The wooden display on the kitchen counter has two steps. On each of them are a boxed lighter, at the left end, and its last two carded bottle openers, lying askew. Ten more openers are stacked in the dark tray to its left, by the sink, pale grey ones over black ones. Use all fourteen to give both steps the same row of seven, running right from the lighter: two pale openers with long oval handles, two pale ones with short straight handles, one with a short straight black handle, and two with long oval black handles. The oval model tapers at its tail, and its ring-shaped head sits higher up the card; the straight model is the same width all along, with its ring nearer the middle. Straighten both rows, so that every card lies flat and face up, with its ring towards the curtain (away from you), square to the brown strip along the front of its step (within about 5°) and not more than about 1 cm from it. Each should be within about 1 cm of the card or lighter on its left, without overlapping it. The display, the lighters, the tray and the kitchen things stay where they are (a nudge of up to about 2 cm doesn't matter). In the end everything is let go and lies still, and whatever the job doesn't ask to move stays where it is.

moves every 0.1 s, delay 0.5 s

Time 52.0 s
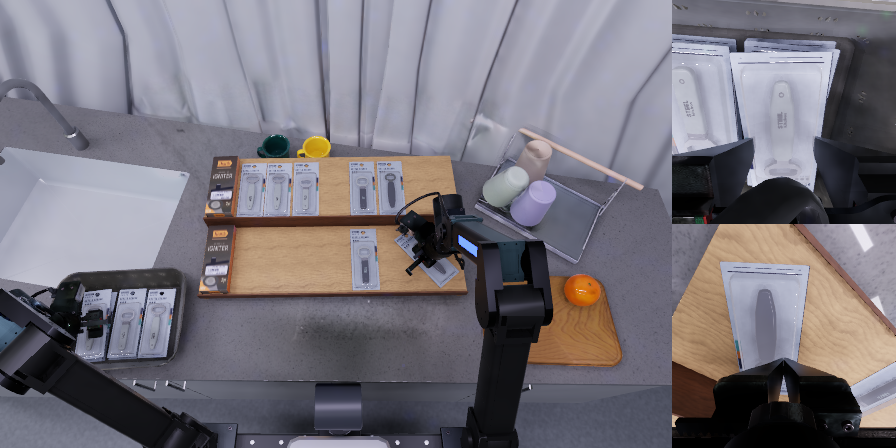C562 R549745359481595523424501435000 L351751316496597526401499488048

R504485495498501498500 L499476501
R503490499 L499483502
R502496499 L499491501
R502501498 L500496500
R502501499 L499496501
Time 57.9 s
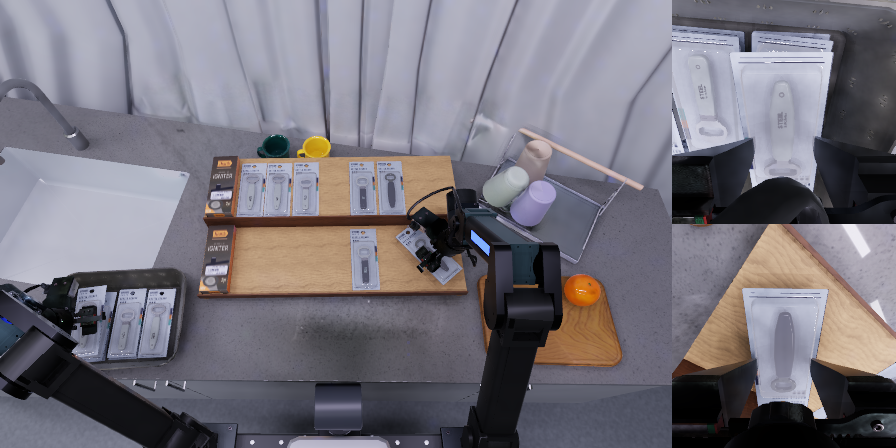C562 R556741358483596521423500437052 L352744316496597525401499487048

R498474500501502500490 L517482507500501500490
R497469499500503500490 L526482511
R489478497499510500490 L531485513500501499490
R481489495499516500490 L532487514
R476498494499520501490 L533493514
R477501496499522501490 L532497513499500500490
R479501498500523501490 L532500515
R479501498500523501490 L531500515499500501490
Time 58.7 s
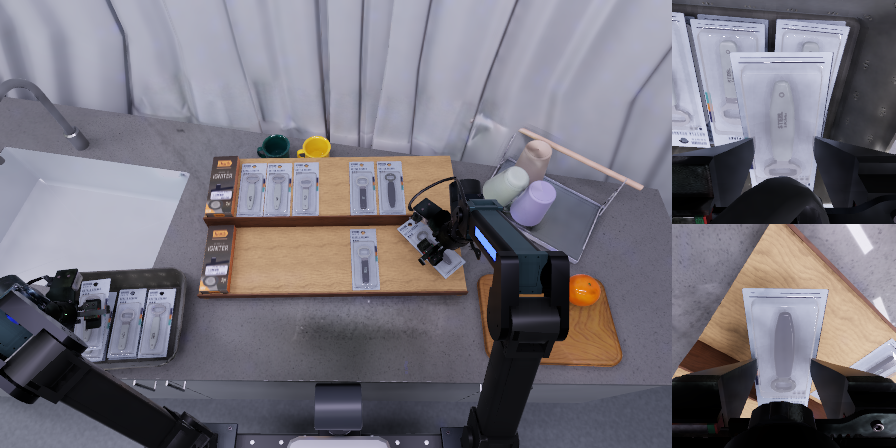C562 R555730359485596523420502440052 L360736320496596527401499489048

R479502498501523501490 L531501516
R479504498501522501490 L531500515499500501490
R481513498500520500490 L531500515
R484521499500519500490 L531500515
R490530499500515500490 L531501516500499502490
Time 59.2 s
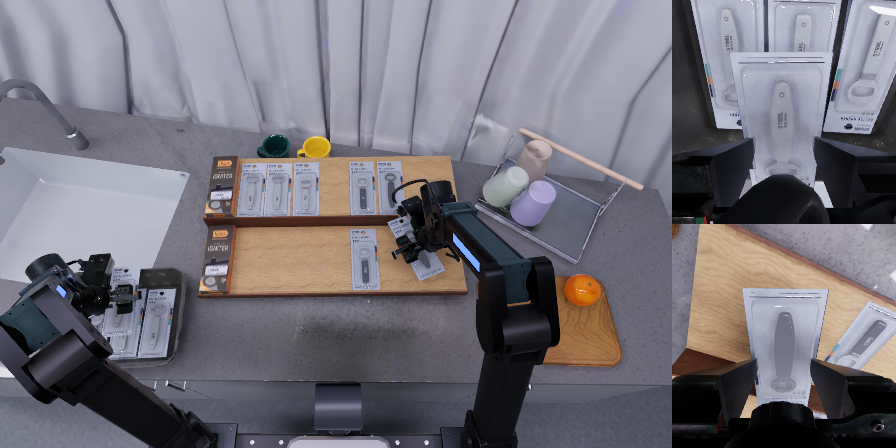C562 R544729357492597525406500467052 L377734327499597526400501492048

R494533500501510500490 L531500516500500502490
R498529502501506499490 L530500516
R500523503501503499490 L530500516500499501490
R501516502 L530500516
R501513501 L530500516501499501490
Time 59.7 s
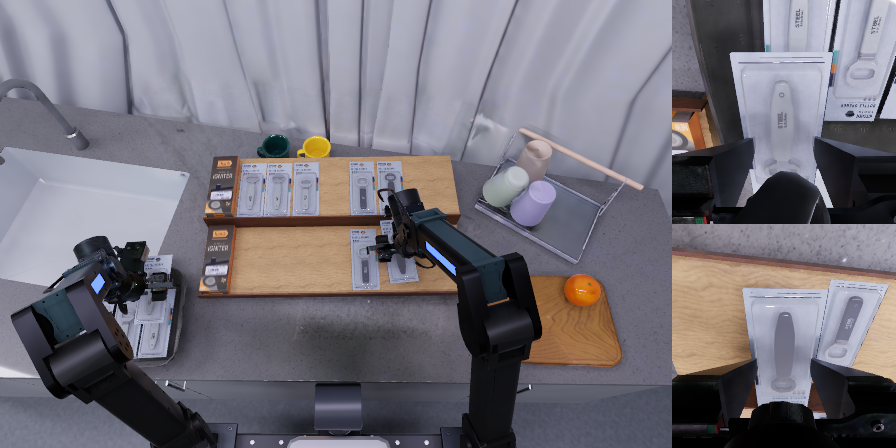C562 R535736355498597526400500494052 L394735333499597525400501495048

R501509501 L530500516501500502490
R502506500 L531500517
R502504500 L530501517
R502503499 L530502517500499501490
R502503500 L530503516
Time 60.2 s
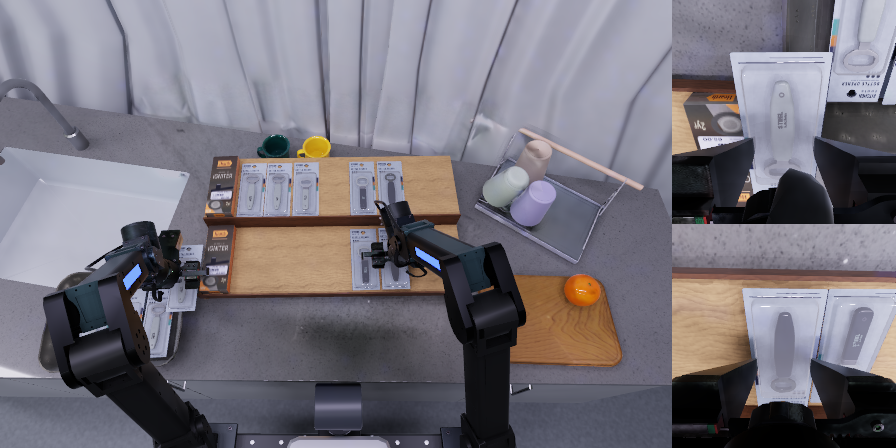C562 R535745356499596526400499499052 L411735340500597525400501497048

R502503500 L530503515499499501490
R501503500 L530504515499499502490
L528504514499500502490
L517504509
L509511505
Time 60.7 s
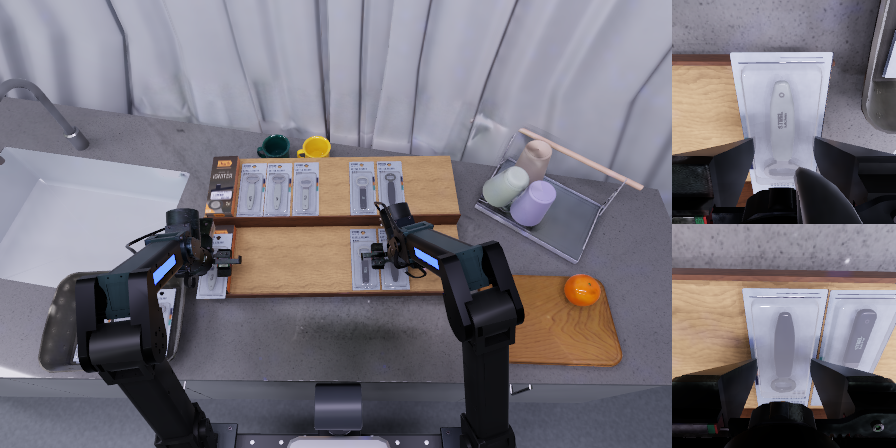C562 R535746356499596527400500499052 L428734348501596526400501499048

L505517504500498502490
L505518505
L503512505
L500511503
L498511502
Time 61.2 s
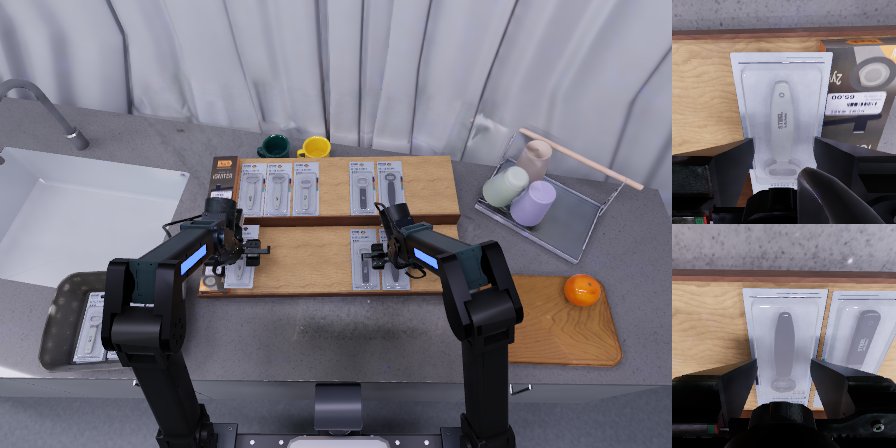C562 R535746356500596527400500499052 L440736353502597525400501501048

L496511501
L496510501
L496508501
L496508501
L496509501
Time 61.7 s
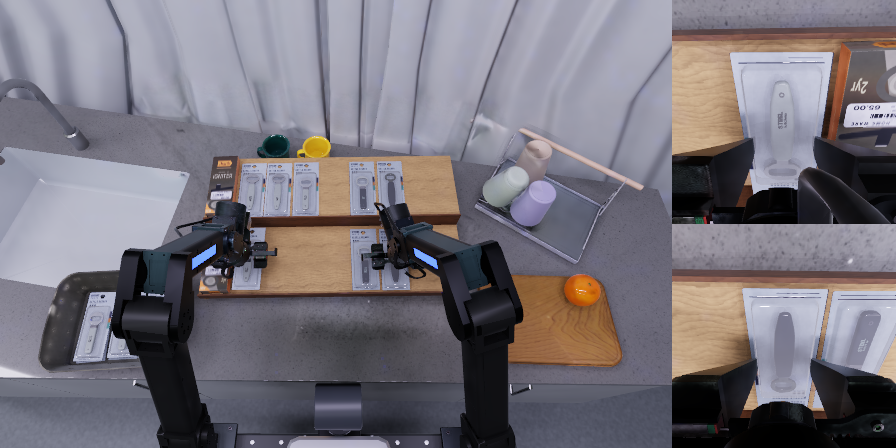C562 R535746356500596527400500499052 L443742354502597525400502501048

L497508501
L496505500
L496503500
L496503500
L497502501
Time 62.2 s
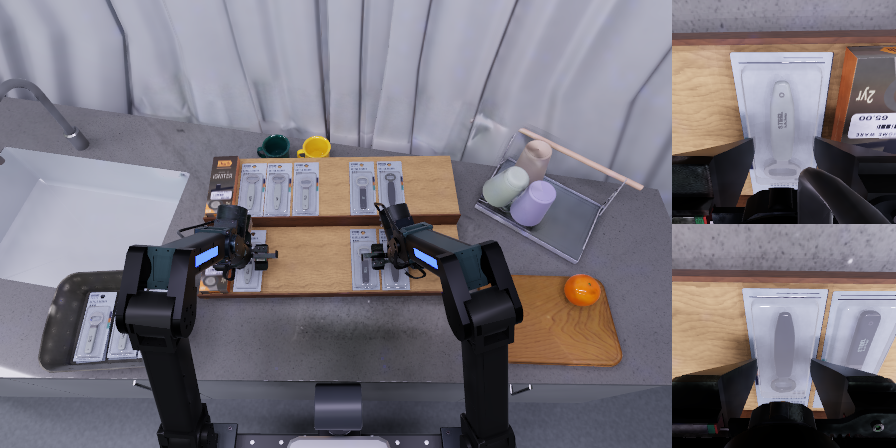C562 R535746356500596527400500499052 L443745354502597526400502501048

L497502501
L497502500
hold
hold
hold
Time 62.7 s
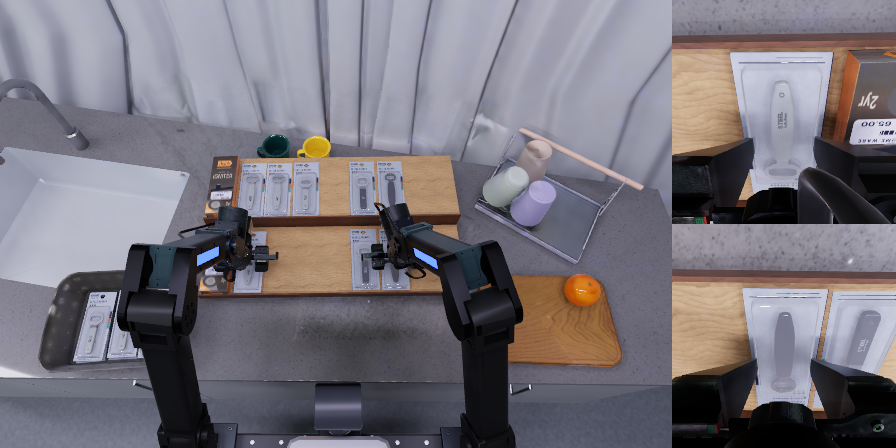C562 R535746356500596527400500499052 L442746354501597526400501501048

hold
R500500500500500500514 L500500500500500500514
R500500500500500500506 L500500500500500500508
L500500500500500500506
hold
hold
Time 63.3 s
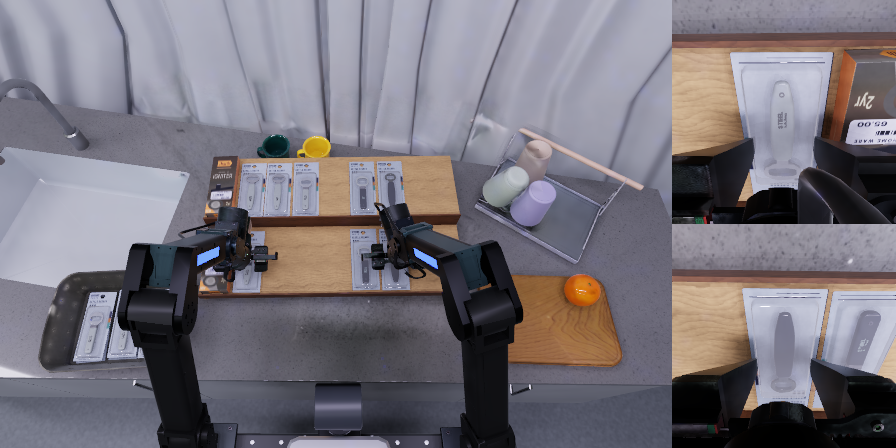C562 R535746356500596527400500499052 L442746354500597526400500500048

hold
hold
R500493499 L500493500
R500485499 L500485500
R502473499 L498472499
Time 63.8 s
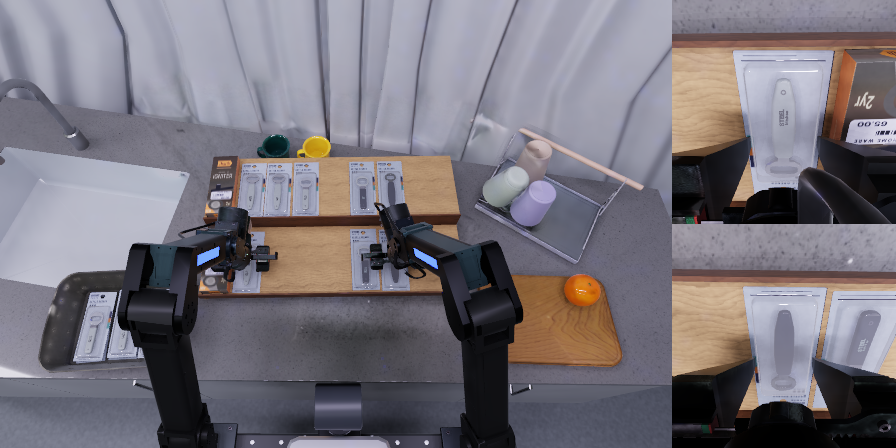C562 R535746356500596527400500499058 L442746354500597526400500500056

R503465500 L495465498
R514468498502500500500 L484475490503500500500
R525475494503500500500 L474488482504500501500
R532482492503500500500 L469496480505501501500
R531483493504499500500 L470496484506502500500
R531483495505499501500 L471496486507502500500
R531483495506499501500 L471496486508502500500
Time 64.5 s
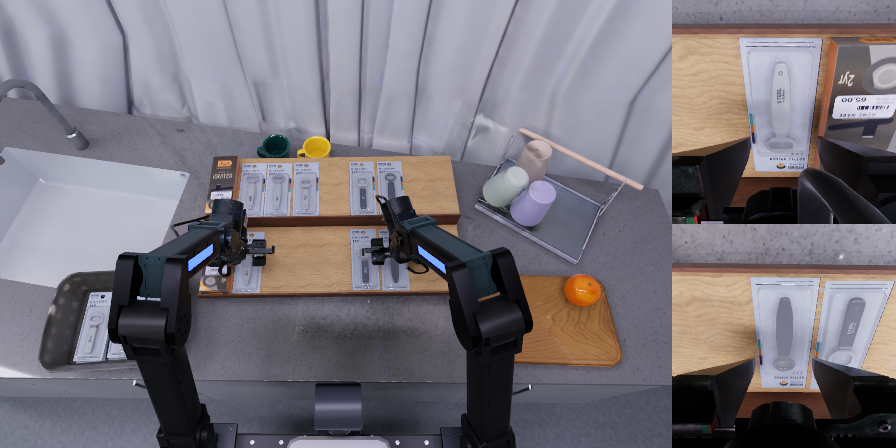C562 R536735356500596528400500500058 L439736353499596528400500499056

R531483495506499501500 L471496486508502500500
R530483495505499501500 L470496486508502500500
R530483495505499501500 L470496485507502501500
R530483494505498500500 L471496485507502501500
R529483495505498500500 L471496486508503500500
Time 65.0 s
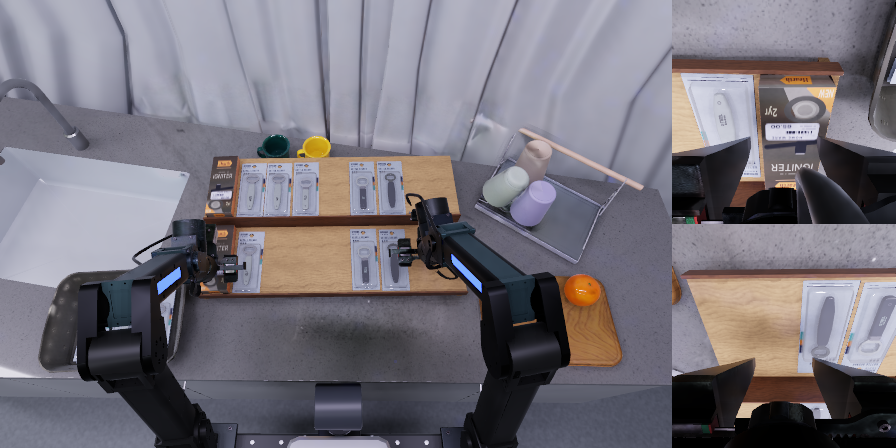C562 R551729351502595532400501502058 L425736344498594533400499497056

R527485496505498501500 L471496486508503500500
R517489497504498501500 L471496486508503501500
R508493499503498501500 L471497485508503501500
R501495501502498501500 L471501485508503501500
R500496501 L472504486508503501500
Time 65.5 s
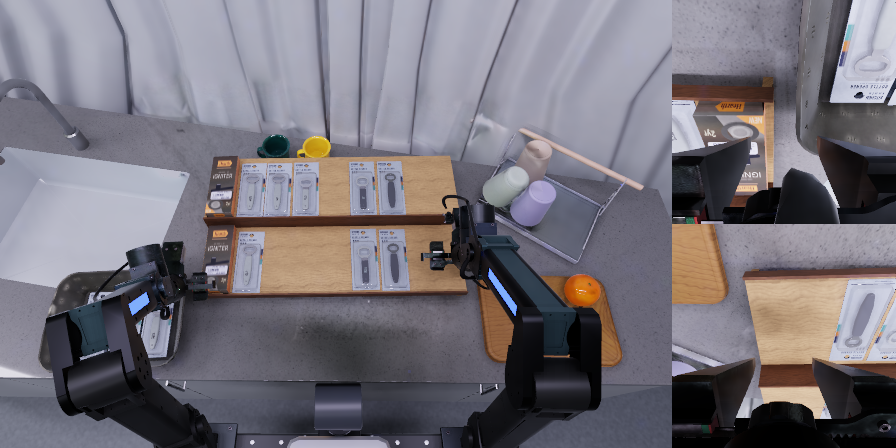C562 R568721347503592540400501504058 L407736334497591542400499495056

R499496501 L473507486507503501500
R499496501 L472508486507503501500
R499497501 L472508486507503501500
R499497501 L474506487507503501500
R499498501 L484502494506503501500
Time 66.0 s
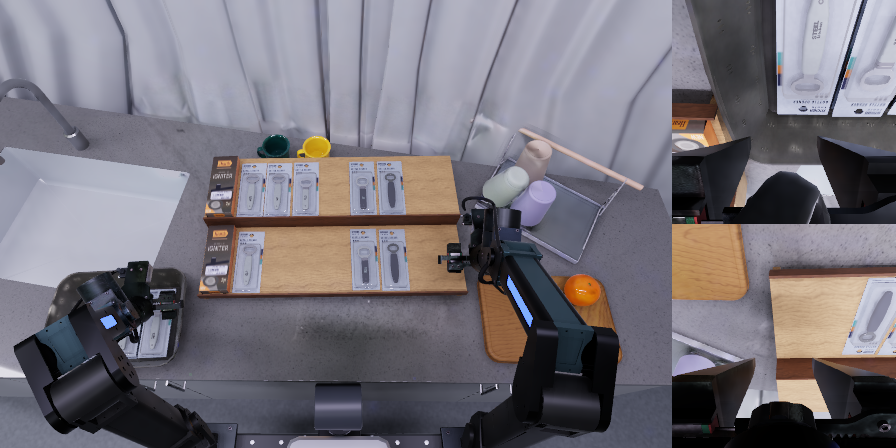C562 R573719346502591542400501503058 L393736326496587550400499494056

L488502496505503501500
L489502495505503500500
L488503494505502500500
L491502496504503500500
L494500499504503500500
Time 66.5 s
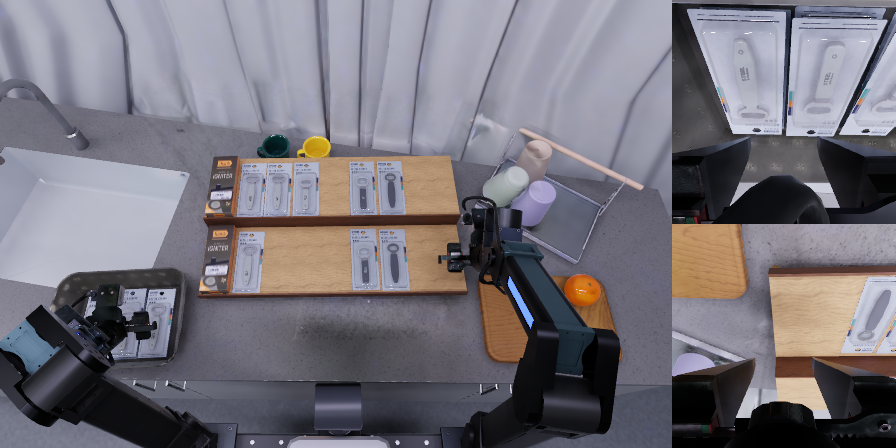C562 R572718346501590543400500502058 L378741318495582557400499493056

L497501499503502500500
L498503499503502500500
L498503500503502500500
L497502500503502500500
L497502500503502500500
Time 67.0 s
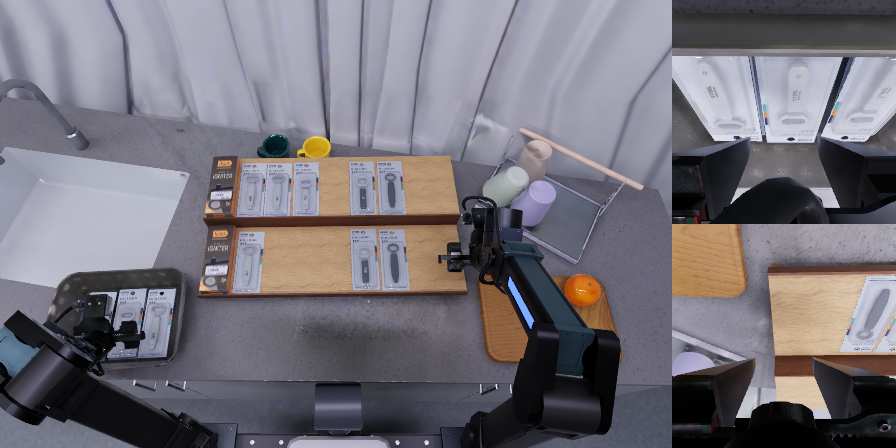C562 R572718346501590543400500502058 L372743315495580560400499494056

L499501501503502500500
L501499502502502500500
L502498503
L503498503
L503498502
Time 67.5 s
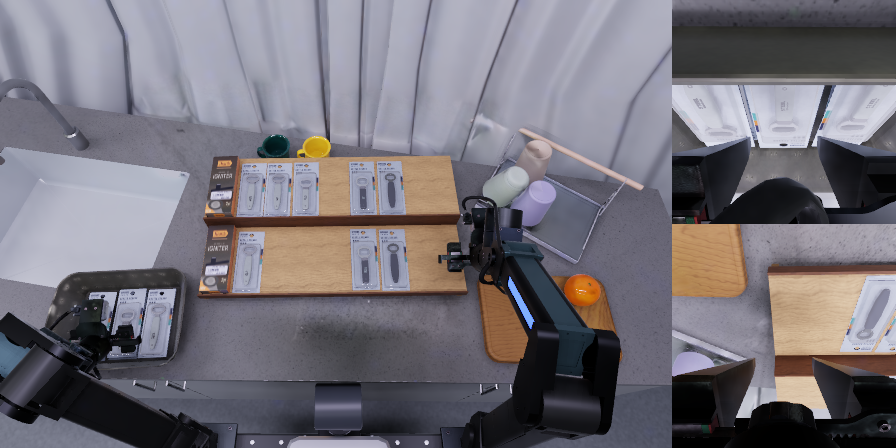C562 R572718346501590543400500502058 L370746314495579561400499493056

L503498502
L502498502
L501499501
hold
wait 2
L500507500
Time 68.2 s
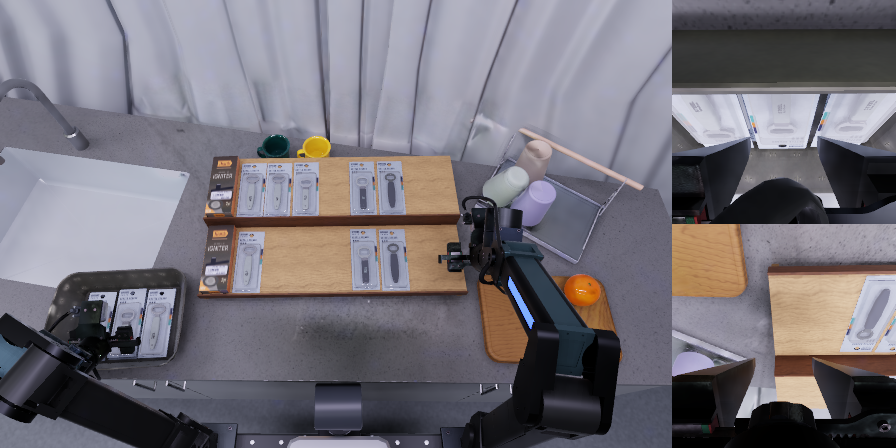C562 R572718346501590543400500502058 L370746314496578562400499495056

L500514500
L500518500
L499518500
L499514501
L499510501
L499505501500500500460
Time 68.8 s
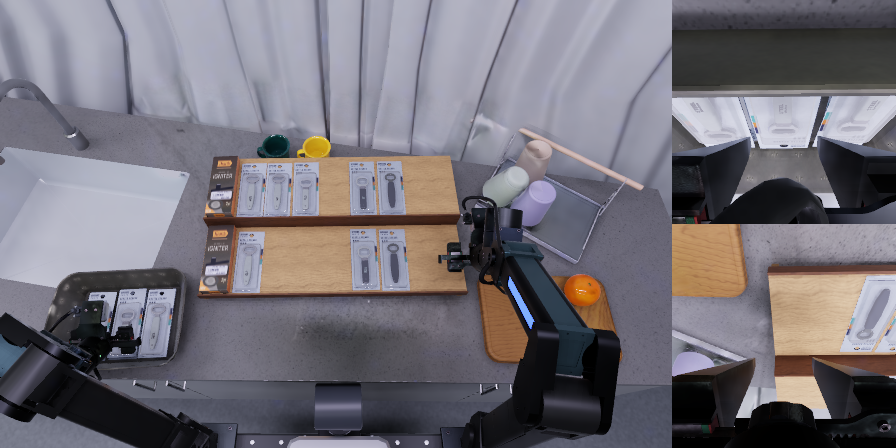C562 R572718346501590543400500502058 L371748314496578563400499495056

L499503500500500500460
L500503499499499500460
L500503499499499500460
L500503498499499500460
L500495498
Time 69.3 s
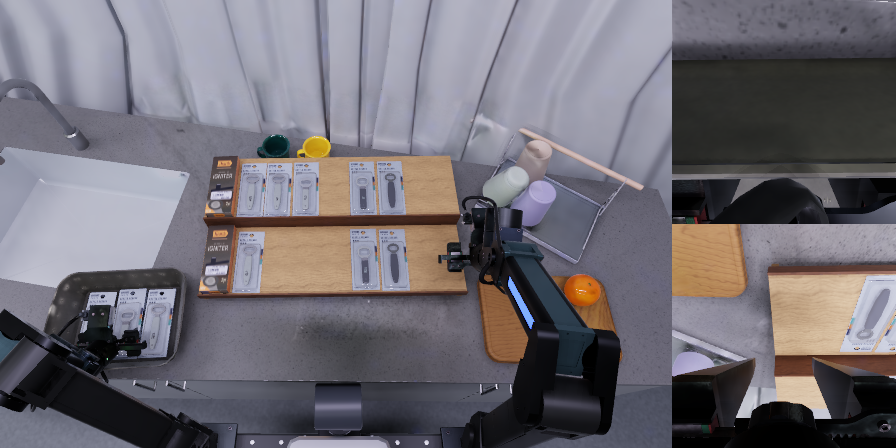C562 R572718346501590543400500502058 L371753315496577563400499496051

L500487498
L500481499
L499479500
L500488499
L500495499
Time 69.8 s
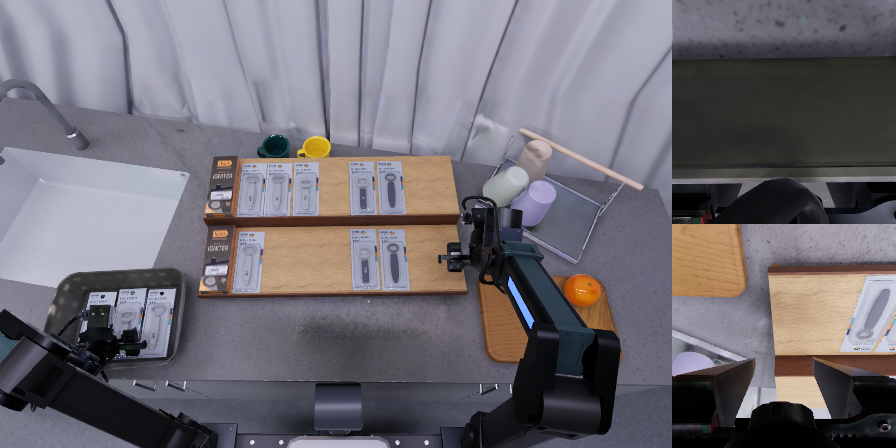C562 R572718346501590543400500502058 L371753315496577563400499496051

hold
L498498500
L498498500
L498498500
L498498500
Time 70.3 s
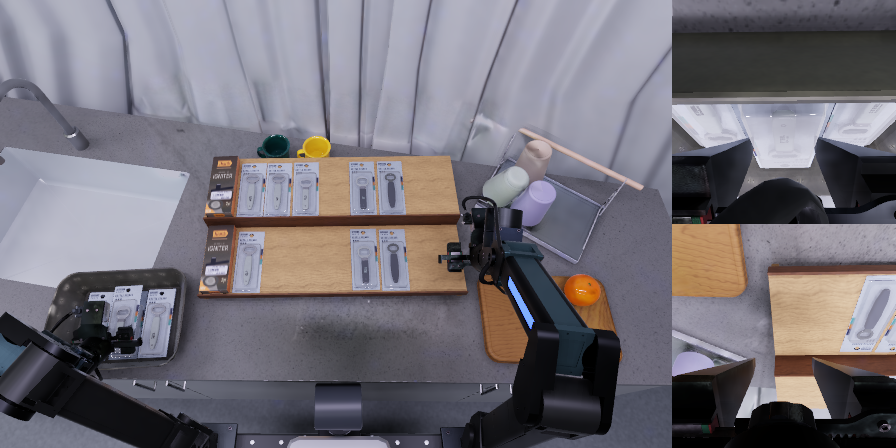C562 R572718346501590543400500502058 L371747314497578563400499495051

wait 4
L502492501
L503485503
L510478508
L517475510
L523476514
L526480516
